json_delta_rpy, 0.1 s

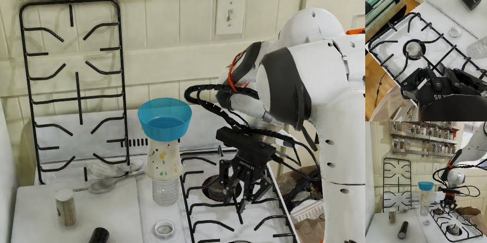R 513 -14 54, -29 43 -85, 83 55 0, 34. Camera -376 403 1006, 77 -25 -59, -31 -95 0

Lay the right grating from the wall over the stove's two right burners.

{"arm": {"position": {"x": 0.2, "y": -0.3, "z": -2.9}, "grip": 0.00}}
